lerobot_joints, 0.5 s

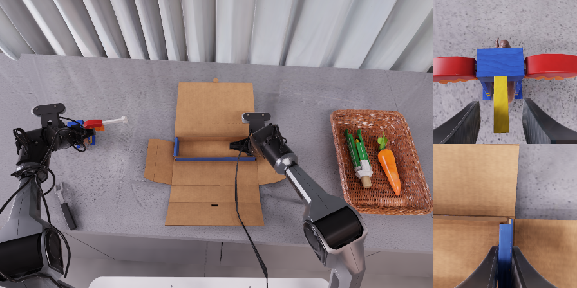R joints 26 117 -94 -12 53 29, 448 -124 29, 39 1 -92, 1 -100 0, 8. L joints 16 101 -82 -4 44 3, 442 410 104, 56 13 -82, 23 -97 0, 34. Camera -3 -10 854, 49 0 -87, 1 -100 0
{"right_j1.pos": 25.9, "right_j2.pos": 117.1, "right_j3.pos": -94.4, "right_j4.pos": -11.7, "right_j5.pos": 53.2, "right_j6.pos": 29.1, "right_grip.pos": 8, "left_j1.pos": 16.2, "left_j2.pos": 100.9, "left_j3.pos": -82.3, "left_j4.pos": -3.8, "left_j5.pos": 43.9, "left_j6.pos": 2.8, "left_grip.pos": 33}

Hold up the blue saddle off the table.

{"right_j1.pos": 25.6, "right_j2.pos": 117.8, "right_j3.pos": -94.0, "right_j4.pos": -11.0, "right_j5.pos": 52.4, "right_j6.pos": 29.0, "right_grip.pos": 22, "left_j1.pos": 16.0, "left_j2.pos": 102.5, "left_j3.pos": -82.3, "left_j4.pos": -3.3, "left_j5.pos": 42.4, "left_j6.pos": 2.4, "left_grip.pos": 18}
